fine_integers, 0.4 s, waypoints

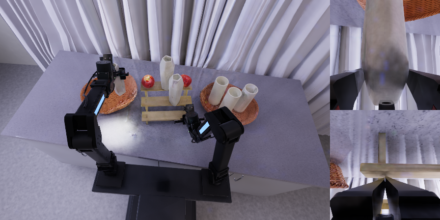R 358 -114 66, 81 15 -57, -18 98 0, 0. L 464 299 296, 87 11 -49, -12 99 0, 64. Camera -190 -5 990, 53 2 -85, 7 -100 2
35840,-11431,6639,-1951,21679,1035,0,46383,29912,29583,-1314,20783,729,6404

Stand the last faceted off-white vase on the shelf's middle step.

34112,-12091,4267,-2288,22675,759,0,39704,20532,31014,1031,20773,-693,2380
